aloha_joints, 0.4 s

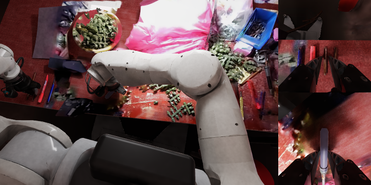R joints -3 -109 -32 -72 19 21 56, 288 178 14, 0 0 -100, 43 91 0, 20. L joints 125 23 -61 -87 74 -42 14, 164 541 15, -24 -3 -97, -11 99 0, 18. Camera 95 13 810, 24 6 -97, 25 -97 0
[2.187, 0.395, -1.072, -1.526, 1.285, -0.731, 0.239, 0.23, -0.049, -1.896, -0.553, -1.248, 0.333, 0.361, 0.984, 0.25]

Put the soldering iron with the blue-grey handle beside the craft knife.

[2.045, 0.549, -0.906, -1.614, 1.246, -0.711, 0.318, 0.24, 0.016, -1.869, -0.506, -1.311, 0.354, 0.380, 1.019, 0.00]
